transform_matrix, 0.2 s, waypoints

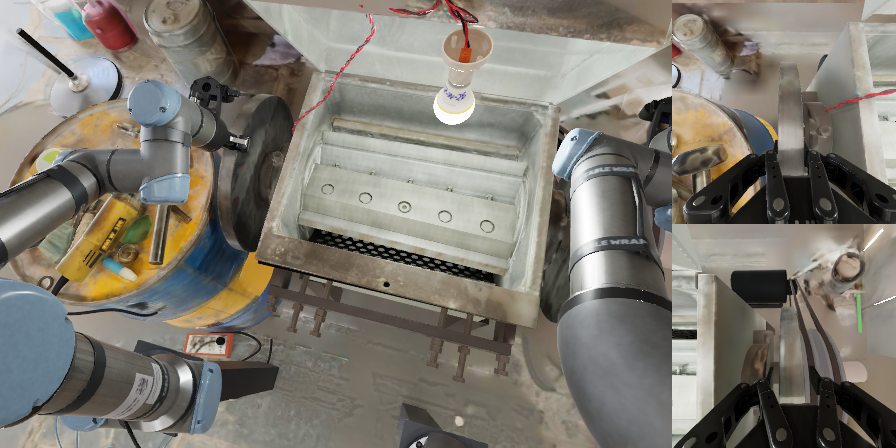R 638 -547 87, 17 0 -99, 0 -100 0, 58. L 551 273 98, 30 1 -95, 0 -100 -1, 36. Camera 173 -168 891, 29 19 -94, 25 -96 -12
right matrix: 0.986 -0.001 0.168 0.638 -0.001 -1.000 0.002 -0.547 0.168 -0.002 -0.986 0.087; gripper: 0.058
left matrix: 0.954 -0.001 0.298 0.551 -0.003 -1.000 0.006 0.273 0.298 -0.006 -0.954 0.098; gripper: 0.036

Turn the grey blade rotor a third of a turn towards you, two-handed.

right matrix: 0.989 -0.001 0.150 0.642 -0.002 -1.000 0.004 -0.545 0.150 -0.004 -0.989 0.086
left matrix: 0.954 -0.001 0.301 0.547 0.000 -1.000 -0.002 0.273 0.301 0.002 -0.954 0.097; gripper: 0.000
